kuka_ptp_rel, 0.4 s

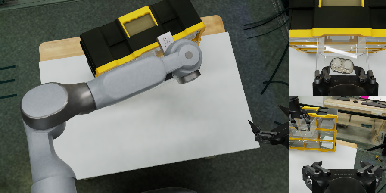R joints -120 72 72 136 19 -32 -37, 312 -347 309, 81 19 -56, 27 -96 6, 102. L joints -12 -82 65 -79 -156 -1 -82, 515 -77 251, 27 7 -96, 25 -97 0, 66. Camera 101 60 1373, 29 -6 -95, -18 -98 0

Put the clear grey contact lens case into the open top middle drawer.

L: PTP_REL {A1 0.01, A2 0.05, A3 -0.09, A4 0.00, A5 0.00, A6 -0.25, A7 -0.22}
L: GRIP(77.9)
